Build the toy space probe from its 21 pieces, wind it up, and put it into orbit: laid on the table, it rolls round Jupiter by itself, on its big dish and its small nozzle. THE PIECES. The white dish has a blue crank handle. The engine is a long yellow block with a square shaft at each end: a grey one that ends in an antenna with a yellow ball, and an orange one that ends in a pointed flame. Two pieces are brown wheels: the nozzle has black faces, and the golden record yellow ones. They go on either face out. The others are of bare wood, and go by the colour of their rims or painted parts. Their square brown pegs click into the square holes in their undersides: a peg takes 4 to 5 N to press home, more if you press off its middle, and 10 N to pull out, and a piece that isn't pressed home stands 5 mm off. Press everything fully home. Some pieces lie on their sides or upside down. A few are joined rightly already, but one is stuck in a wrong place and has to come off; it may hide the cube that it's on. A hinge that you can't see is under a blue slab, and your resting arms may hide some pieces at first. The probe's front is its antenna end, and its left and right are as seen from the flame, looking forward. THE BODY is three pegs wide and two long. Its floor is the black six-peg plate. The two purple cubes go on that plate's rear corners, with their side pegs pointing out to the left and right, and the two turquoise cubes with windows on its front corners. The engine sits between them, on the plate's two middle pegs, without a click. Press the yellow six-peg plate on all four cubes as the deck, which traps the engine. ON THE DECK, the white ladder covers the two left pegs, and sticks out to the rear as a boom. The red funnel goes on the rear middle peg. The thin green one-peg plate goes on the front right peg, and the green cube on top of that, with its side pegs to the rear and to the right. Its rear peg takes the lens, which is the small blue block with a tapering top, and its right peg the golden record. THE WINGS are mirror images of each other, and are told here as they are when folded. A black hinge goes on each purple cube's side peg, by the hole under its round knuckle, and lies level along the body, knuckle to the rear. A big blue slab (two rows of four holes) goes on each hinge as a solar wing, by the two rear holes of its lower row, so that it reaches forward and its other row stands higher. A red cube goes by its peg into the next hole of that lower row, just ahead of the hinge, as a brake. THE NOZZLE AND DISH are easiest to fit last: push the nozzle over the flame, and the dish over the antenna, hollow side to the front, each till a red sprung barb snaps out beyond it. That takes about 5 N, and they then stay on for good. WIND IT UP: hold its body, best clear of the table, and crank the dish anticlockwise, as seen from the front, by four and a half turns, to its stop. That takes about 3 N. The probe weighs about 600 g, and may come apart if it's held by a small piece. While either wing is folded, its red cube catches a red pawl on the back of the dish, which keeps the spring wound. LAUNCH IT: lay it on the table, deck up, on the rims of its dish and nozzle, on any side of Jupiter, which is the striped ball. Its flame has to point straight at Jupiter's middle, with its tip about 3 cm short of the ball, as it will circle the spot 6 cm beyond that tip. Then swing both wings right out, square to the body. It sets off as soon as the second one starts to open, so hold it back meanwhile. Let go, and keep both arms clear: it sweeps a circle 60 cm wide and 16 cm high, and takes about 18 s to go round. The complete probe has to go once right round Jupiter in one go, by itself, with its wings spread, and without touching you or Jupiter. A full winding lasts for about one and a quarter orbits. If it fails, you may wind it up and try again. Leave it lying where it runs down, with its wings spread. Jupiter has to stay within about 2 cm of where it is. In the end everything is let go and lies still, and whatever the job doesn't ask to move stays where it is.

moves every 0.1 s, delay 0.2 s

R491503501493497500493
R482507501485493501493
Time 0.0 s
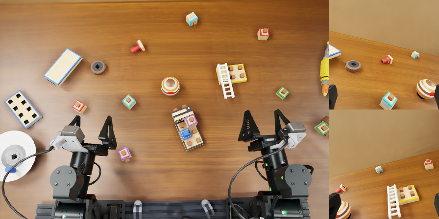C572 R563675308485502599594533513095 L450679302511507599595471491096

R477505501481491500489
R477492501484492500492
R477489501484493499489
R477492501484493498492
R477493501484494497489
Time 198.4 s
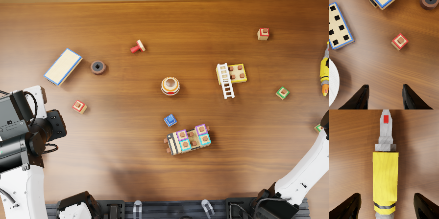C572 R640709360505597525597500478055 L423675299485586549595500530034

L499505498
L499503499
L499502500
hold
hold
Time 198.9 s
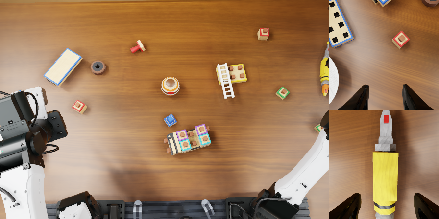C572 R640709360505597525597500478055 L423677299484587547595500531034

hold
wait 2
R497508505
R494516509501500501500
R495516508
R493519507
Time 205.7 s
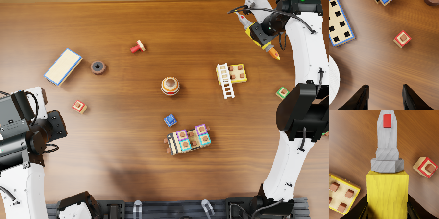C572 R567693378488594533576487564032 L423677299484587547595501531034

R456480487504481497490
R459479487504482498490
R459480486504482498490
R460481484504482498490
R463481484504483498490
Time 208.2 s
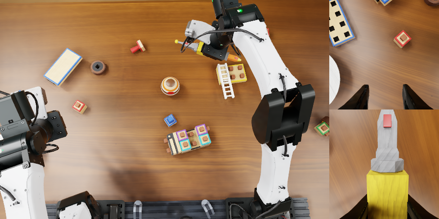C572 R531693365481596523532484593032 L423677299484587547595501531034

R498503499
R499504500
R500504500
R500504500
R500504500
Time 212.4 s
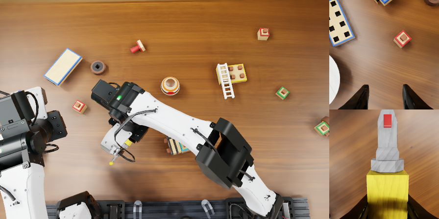C572 R469709295492599486414501551032 L423677299484587547595501531034

R463510499494498505490
R471509500495499504490
R479511500496499503490
R486511499498500503490
R491512499
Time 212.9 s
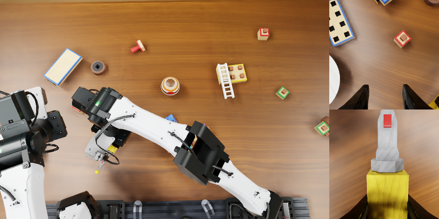C572 R457714292490597479411501546032 L423677299484587547595501531034

R493512500
R496514499
R499517498
R501519498497500498490
R502520497497500498490
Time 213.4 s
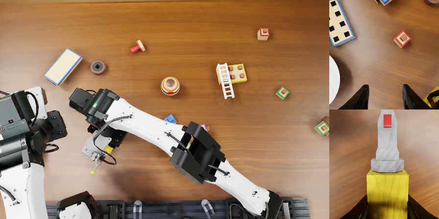C572 R454716293487597480411498546032 L423677299484587547595501531034

R501519498
R501515498
R501511499
R501510499
R501510499
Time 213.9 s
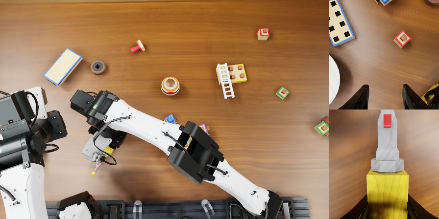C572 R455719292488597478411499546032 L423677299484587547595501531034

R501510499
R502509499
R502505499
hold
hold
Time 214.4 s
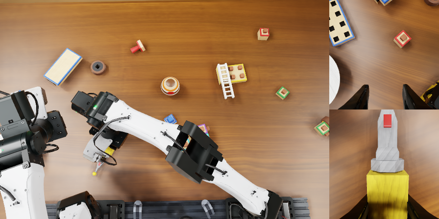C572 R455721292489597477411501546032 L423677299484587547595501531034

hold
R500500501500500500522
R500500501500500500522
R500500501500500500514
hold
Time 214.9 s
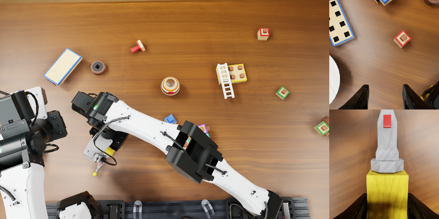C572 R455721291489597477411501546052 L423677299484587547595501531034

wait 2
R502487508501500501500
R505475515
R506463522503503502500
R506457530506506504500
R510457532507509503500
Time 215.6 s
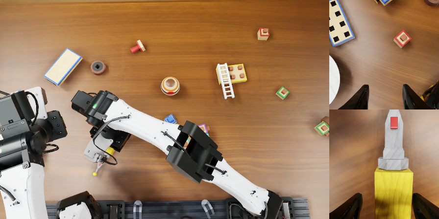C572 R456717293490597476411502545052 L423677299484587547595501531034

R508462525507507502500
R513463528507511503500
R520465533506515502500
R525465534505518501500
R528462537506521502500
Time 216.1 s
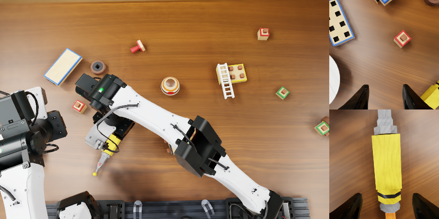C572 R461710301489597478416502554052 L423677299484587547595501531034

R529462535506522502500
R523465527505518502500
R524466528505519503500 L509506504496506500500
R529467528504521502500 L518512508492512499500
R525469523504518502500 L518511508493512499500
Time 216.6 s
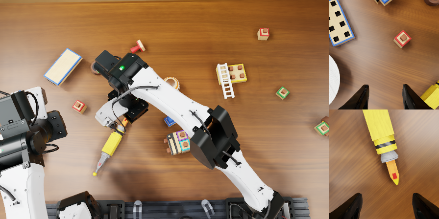C572 R470704313484597483430501572052 L423678299485587546595501530034

R528467525504520503500 L520510509493513500508
R530466524504521503500 L523509510492515501508
R526469520504518502500 L519507508493513501500
R528468521505519503500 L518504509495513501500
R531468521505520502500 L519502510496514502500
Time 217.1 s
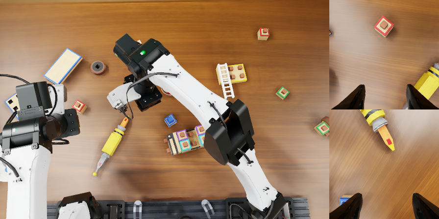C572 R480698322480597487449501586052 L433686301495594533599501513042

R531469519505519502500 L519502510495513502500
R535467522505520502500 L520504509494514502507
R538467521505521502500 L521504509494515502507
R535470518505519501500 L518503508495513502500
R537470517506520501500 L520505506495514503500
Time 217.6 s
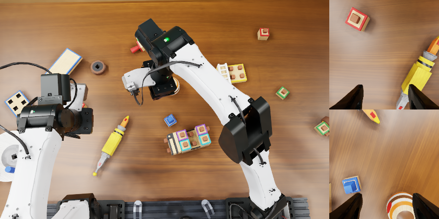C572 R491693330476597492470500595052 L442691303500597523600501495048

R539470516506522501500 L522506506495515503500
R535471514505520501500 L519504506495514503500
R538470514506521501500 L519506505495514503500
R541471513506522501500 L522507504494515503500
R537474510505519501500 L520506504495514503500
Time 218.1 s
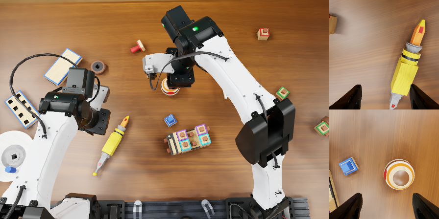C572 R503687336474597500493498600052 L451697303502599511597501477048

R539473509505521501500 L520509502495514503500
R541473508505522501500 L522511501495516504500
R536475506505519500500 L519509501496514503500
R539474505506521500500 L511512504498509502500
R542475503506522500500 L504515507501505501500
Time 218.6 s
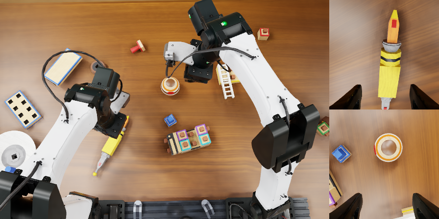C572 R518683340473596507517498598052 L460703300500600499591500458048

R537477501505519500500 L502514506501503501500
R540476501506521500500 L500511499499503502500
R542477499506523501500 L499507497499503502500
R536479498505519500500 L499505498
R538478496505521500500 L499504498
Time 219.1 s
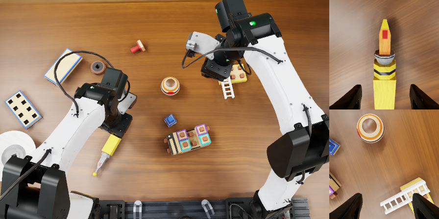C572 R531679341474596515539497592052 L462707303500600500590500456048

R540479493505523500500 L499504498
R535482494505520500500 L499503498
R538480492506521500500 L499503498
R540482489506523500500 L499502499
R533484490505519500500
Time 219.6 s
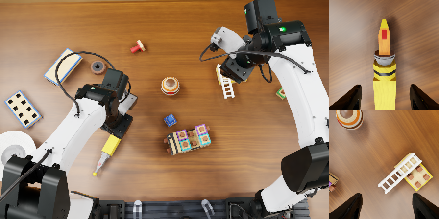C572 R543675340477595522560496580052 L461707302499600500589501454048

R535483488505521500500
R537485485505523500500
R544486480505528501500
R545485478506529501500
R542487475506530501500
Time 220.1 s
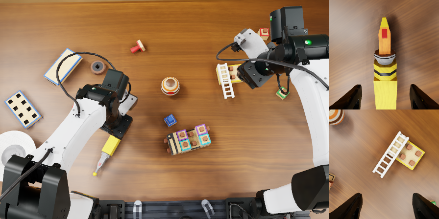C572 R557673335481594529579496562052 L461708302499600500589501454048

R540491473506530501500
R538494471506530501500
R537496469506530500500
R534499467506530500500
R533501466506530501500
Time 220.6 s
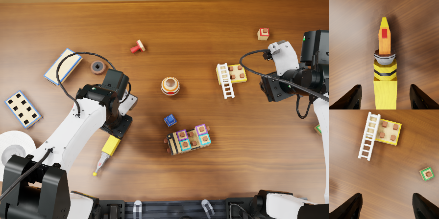C572 R571672325490592539595497531052 L461708302499600500589501454048

R530504468506528501500
R526505472506525500500
R520505475505522500500
R516502483503516499500
R514501486503514499500
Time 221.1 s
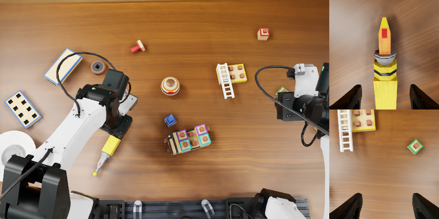C572 R580676313499589545600500501052 L461708302499600500589501454048

R513502487503513498500
R512502486503512498500
R512500488504511498500
R512500489504511498500
R512500489503510497500
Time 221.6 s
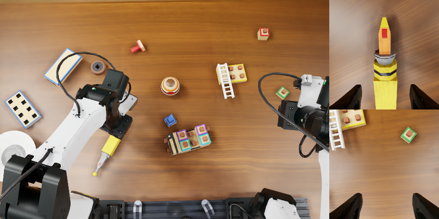C572 R582678309503589546599502490052 L461708302499600500589501454048

R511500489503510497500
R511500490503510497500
R510499492503508497500
R510498495502507497500
R509497496502506497500
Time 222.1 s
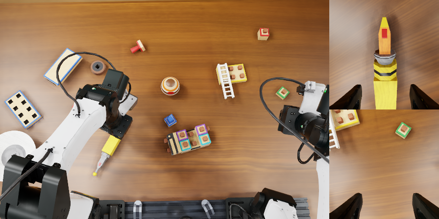C572 R584679306505588547599503483052 L461708302499600500589501454048

R508497496502505497500
R508497496502505497500
R508497497502505497500
R507497497502504497500
R505498498501503498500
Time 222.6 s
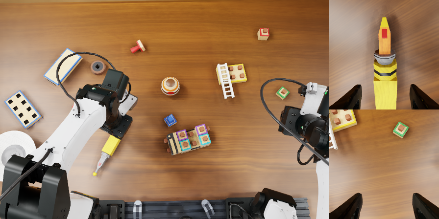C572 R585679306507587548598502481052 L461708302499600500589501454048

R502499499
hold
hold
hold
hold
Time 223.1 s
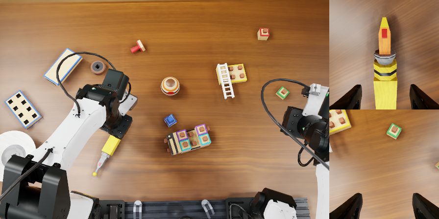C572 R586679305511587549597501478052 L461708302499600500589501454048

L501509500500498500500
L502517500500496499500
L501522498498496499500
L501519498498496499500
L501513499499496499500
L501510499499496499500
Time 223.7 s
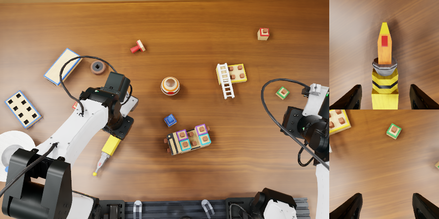C572 R586679305511587549597501477052 L462714303499600500589501455048

L502509499499497499500
L502509499499497498500
L502507499499497498500
L502506499
L502507499
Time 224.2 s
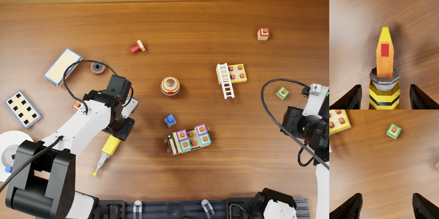C572 R586679305511587549597501477052 L462718303499600500590501457048

L501505498
L499503498499499500500
L498501500500501501500
L498500501
hold
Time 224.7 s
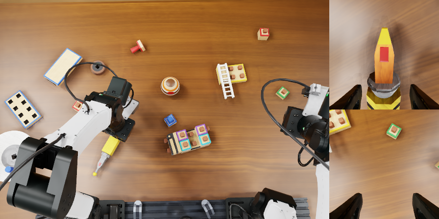C572 R586679305511587549597501477052 L462720303499600500590501457048

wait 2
L499500500500500500470
L499500500500500500470
L499500500500500500486
L500500500500500500490
L500500500500500500490
L500500500500500500490
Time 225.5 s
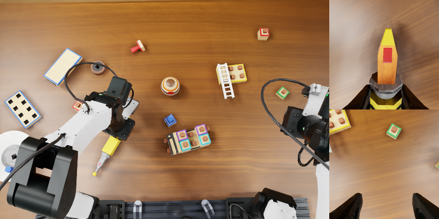C572 R586679305511587549597501477052 L462720303499600500590501457030

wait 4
L500485503501500499490
L501470506503499499490
L516463512503494498490
L532459525506489496490
L534466524506487495490
L536473518504483496490
L539478513501480496490
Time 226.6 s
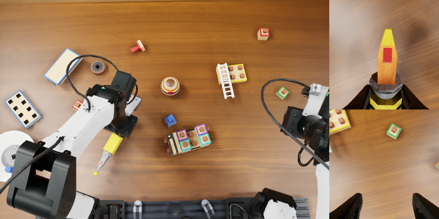C572 R586679305511587549597501477052 L467711305499600499592501460030

L545477514501479496490
L535481513502482496490
L535482510502481496490
L538482506500480497490
L547480506500479497490
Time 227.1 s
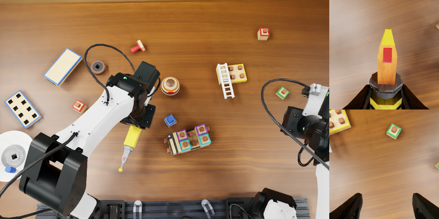C572 R586679305511587549597501477052 L479706307499600498597500476030

L550480504501477496490
L549481501501476496490
L548481499500476497490
L548482496500476497490
L547484494501476497490
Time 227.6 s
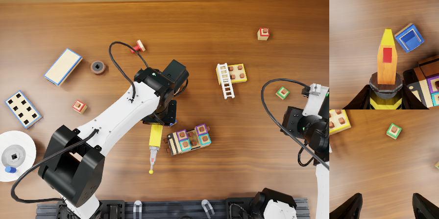C572 R586679305511587549597501477052 L497701307499600497600501496030

L543485493500477497490
L534487495500481497490
L529491499501483497490
L525495500501485498490
L524496500501486498490
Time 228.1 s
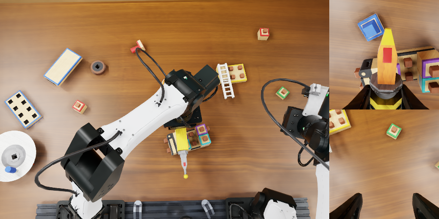C572 R586679305511587549597501477052 L511699304500600497599501516030

L521496500500488498490
L516494501501490498490
L511495504501493497490
L508496506501495498490
L507499507501496498490
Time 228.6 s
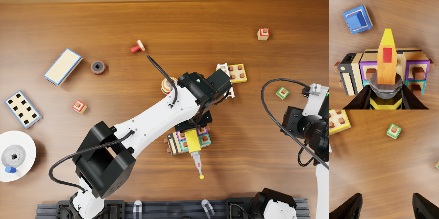C572 R586679305511587549597501477052 L516700303500600496596501527030

L506500508502496498490
L506500509502497498490
L505498507502497498490
L504498505501497499490
L504497505501497499490
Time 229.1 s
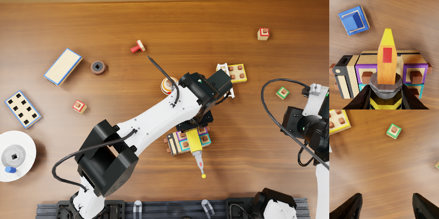C572 R586679305511587549597501477052 L517702304500600496596501527030

L503496505501497499490
L503496505501497499490
L503495505502497498490
L503495505502498498490
L503495505
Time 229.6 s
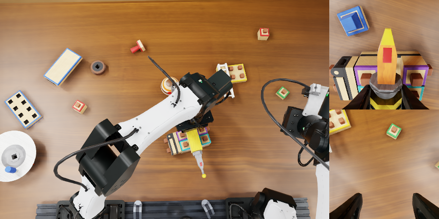C572 R586679305511587549597501477052 L517702304500600496596501528030

L503495504
L502496503
L500499502
hold
hold
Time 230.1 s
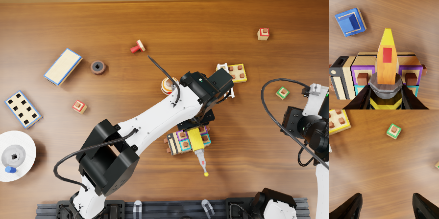C572 R586679305511587549597501477052 L518701305501600498595500530030

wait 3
L499502502500500500490
L499505504499499501490
L498507506
L498510506
L498511504
L499510503499500501490
L499510503
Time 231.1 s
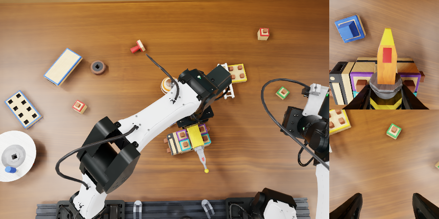C572 R586679305511587549597501477052 L517703308501600498595499532030

L498510502
L498510501498500501490
L498509500
L498508499498501502490
L498507498498501502490
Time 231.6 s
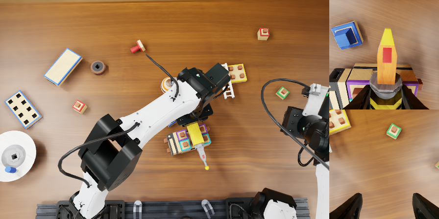C572 R586679305511587549597501477052 L517704310502600498594499533030

L499506498
L499505498
L499505498
L499504498
L499502498
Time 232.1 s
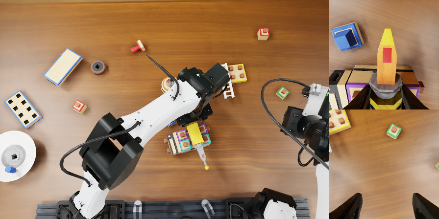C572 R586679305511587549597501477052 L517706310501600497594500533030

hold
hold
hold
L500503499
L499506498498500501490
L498508497497500502490
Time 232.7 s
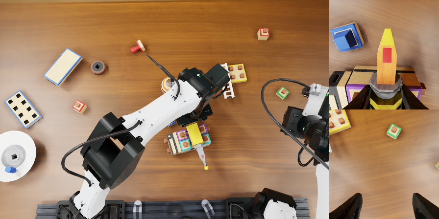C572 R586679305511587549597501477052 L517706310501600497595500533030

L498509498497500502490
L500506500
L502503501
L502501501500500499490
L503500502
L501500500
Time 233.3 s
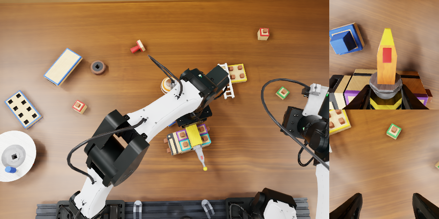C572 R586679305511587549597501477052 L517709309498600495595503532030

L499500498499500500490
L497500496
L496500496498500501490
L496500495
L496500495498500502490
L498500497498499501490
L500500499499499500490
L501502500
L500504499499499500490
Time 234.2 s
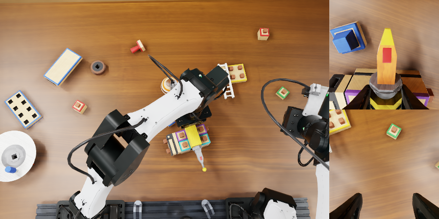C572 R586679305511587549597501477052 L516709309497600494595505532030

L499507498
L498509497498499502490
L498508497498499502490
L498506497
L499504498
L499502498
L499502498
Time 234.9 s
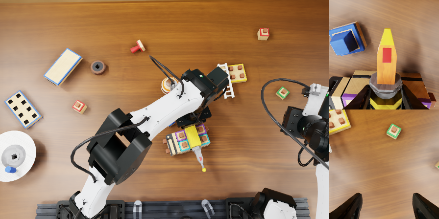C572 R586679305511587549597501477052 L516711309496600493595506532030

L499502498
L499502498
L499502498
L499502498
L499502498
L499502498
L499502498
L499502498
L498504498500500499490
L496506497502500497490
L497507498503499496490
